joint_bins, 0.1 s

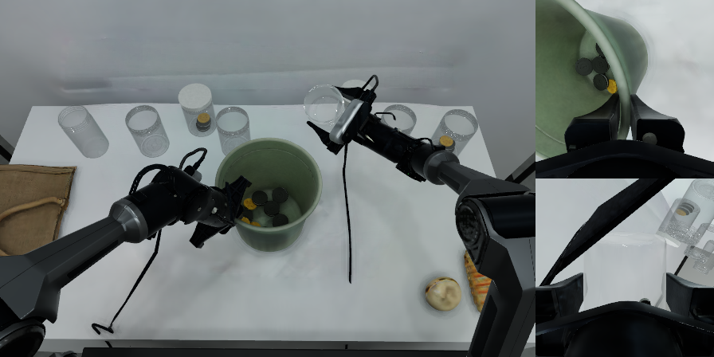R joints 1 124 -76 -59 -48 11, 531 -103 233, 68 71 -18, -69 55 -47, 82. L joints -37 95 -63 0 44 -86, 294 82 191, 26 -22 -94, -71 61 -34, 9. Camera 0 0 864, 49 2 -87, 2 -100 -2

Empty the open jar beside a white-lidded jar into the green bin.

129 135 125 137 131 131 104 128 128 128 128 128 128 0
